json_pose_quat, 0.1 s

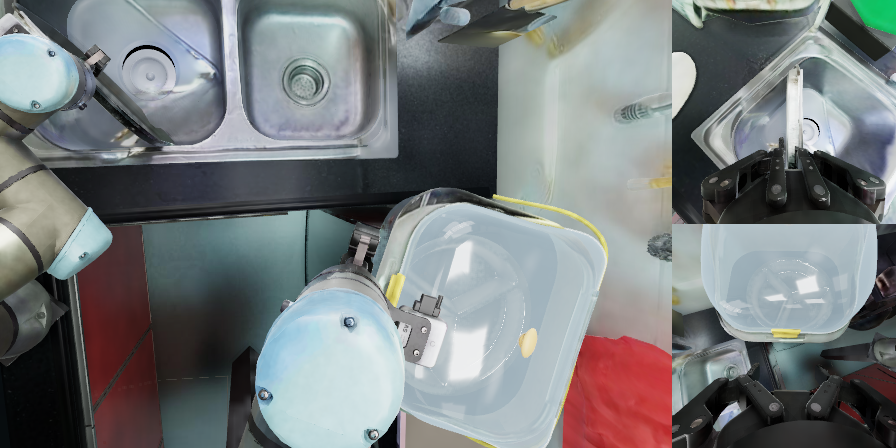R 462 9 361, 13 -24 -96, -88 -48 0, 88. L 382 482 66, 1 25 -97, 100 2 2, 16. Camera 458 180 865, 8 -20 -98, 71 -67 20
{"right": {"position": [0.462, 0.009, 0.361], "rotation": [0.072, 0.852, -0.504, 0.119], "gripper": 0.088}, "left": {"position": [0.382, 0.482, 0.066], "rotation": [0.084, -0.694, -0.709, -0.094], "gripper": 0.016}}

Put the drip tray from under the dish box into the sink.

{"right": {"rotation": [0.072, 0.852, -0.505, 0.119]}, "left": {"position": [0.378, 0.482, 0.062], "rotation": [0.087, -0.694, -0.708, -0.090], "gripper": 0.050}}
